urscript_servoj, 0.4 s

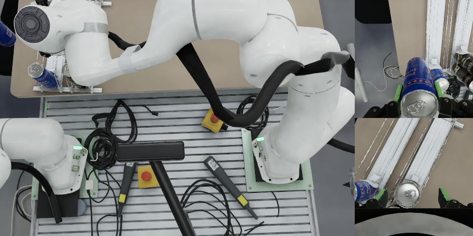R joints 39 33 44 -83 -47 115 73, 290 280 183, 35 14 -93, 37 -93 1, 80. L joints -1 -42 10 -139 7 99 7, 329 484 276, 0 -1 -100, 0 -100 1, 52. Camera -142 -24 992, 23 -2 -97, -5 -100 1
servoj([0.6808, 0.5755, 0.7751, -1.4517, -0.8228, 2.0122, 1.2803]) # right
rq_move(22) # right
servoj([-0.0191, -0.7337, 0.1822, -2.4337, 0.1161, 1.7228, 0.1208]) # left
rq_move(104) # left

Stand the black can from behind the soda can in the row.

servoj([0.7145, 0.6096, 0.7631, -1.3959, -0.8327, 1.9917, 1.2761]) # right
rq_move(20) # right
servoj([-0.0165, -0.7194, 0.1940, -2.4163, 0.1218, 1.7226, 0.1346]) # left
rq_move(219) # left
